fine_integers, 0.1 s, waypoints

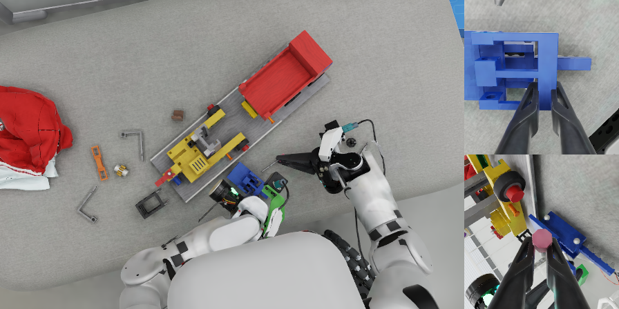R 258 -119 40, 34 81 -49, -53 -27 -81, 9. L 200 -46 23, 33 -24 -91, -78 -62 -12, 9. Camera 204 9 1023, 9 -3 -100, -22 -97 1
25807,-11913,4003,-19187,8034,-3,910,20020,-4645,2313,26936,-13460,6315,947

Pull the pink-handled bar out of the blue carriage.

25798,-12001,4273,-19180,8089,2,0,20042,-4957,2283,27215,-12701,6395,0
